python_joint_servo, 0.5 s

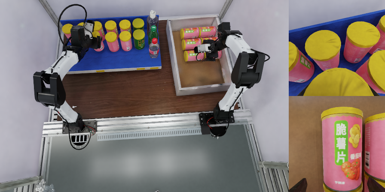R joints -4 109 81 -51 -22 -96, 395 -369 79, 20 35 -92, 97 2 22, 84. L joints -12 101 72 -7 6 4, 494 277 177, 78 -27 -57, -33 -94 0, 68. Camera -181 21 1031, 32 -1 -95, -6 -100 -1
right.servo_j([-0.076, 1.900, 1.406, -0.892, -0.378, -1.670])
right.gripper.move(0.084)
left.servo_j([-0.215, 1.755, 1.257, -0.116, 0.099, 0.072])
left.gripper.move(0.068)

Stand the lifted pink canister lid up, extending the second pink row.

right.servo_j([-0.019, 1.995, 1.350, -0.702, -0.363, -1.599])
right.gripper.move(0.076)
left.servo_j([-0.223, 1.827, 1.226, -0.014, 0.090, 0.066])
left.gripper.move(0.058)
